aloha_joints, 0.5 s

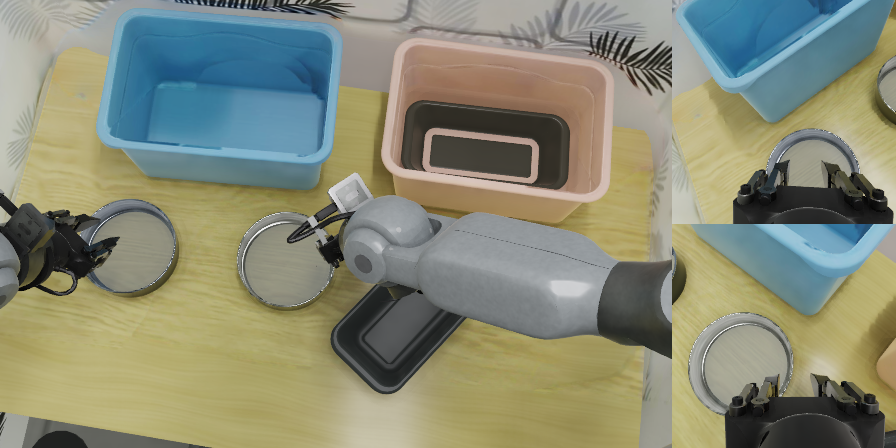R joints 29 67 -92 94 121 -31 29, 493 29 94, 25 24 -94, 70 -72 0, 37. L joints 107 40 -25 -113 -96 1 -8, 434 343 146, 47 -16 -87, -54 -83 -14, 37. Camera 164 -23 1226, 29 5 -96, 16 -99 0
[1.861, 0.702, -0.434, -1.967, -1.677, 0.025, -0.136, 0.42, 0.510, 1.177, -1.611, 1.635, 2.109, -0.538, 0.508, 0.42]

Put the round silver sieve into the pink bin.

[1.850, 0.698, -0.423, -1.976, -1.661, 0.015, -0.138, 0.43, 0.534, 1.237, -1.693, 1.598, 2.148, -0.467, 0.471, 0.43]
